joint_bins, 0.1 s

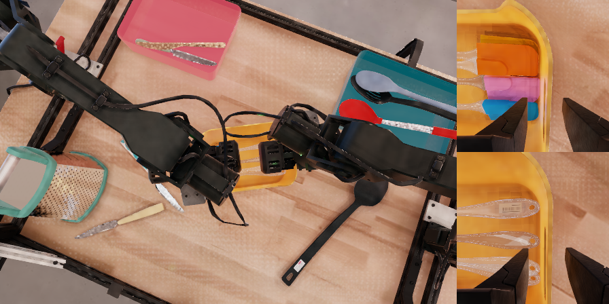R joints -5 107 72 -43 3 54, 46 -83 64, 8 21 -98, 51 -85 -14, 24. L joints -10 111 79 -53 -5 50, -54 86 70, 7 -13 -99, -49 86 -15, 24. Camera -102 6 700, 15 6 -99, 39 -92 0

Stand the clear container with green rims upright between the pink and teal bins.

128 125 132 120 127 128 77 127 111 122 122 135 133 98
